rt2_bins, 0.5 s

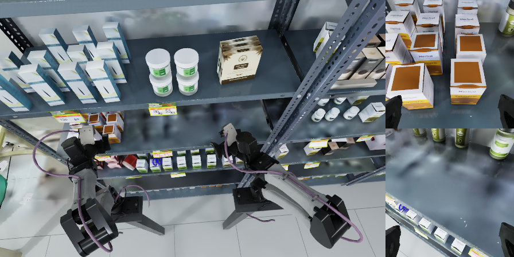R 231 -165 158, 75 47 -47, 53 -85 0, 89. L 283 392 160, 88 6 -47, 6 -100 -2, 88. Camera -190 -27 974, 51 -2 -86, -7 -100 -2

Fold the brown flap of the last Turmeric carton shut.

0 128 128 128 128 128 128 0 118 133 134 127 131 128 0
